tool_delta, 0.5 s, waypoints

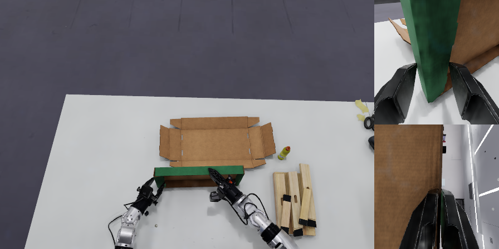R 67 980 304, -66 2 75, 2 -100 5, 3. L -127 1050 284, 49 27 83, 86 -1 -51, 37. Camera 1137, -2 89 45, 100 2 0

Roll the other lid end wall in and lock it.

R500494499503500500497 L500498502531500492480
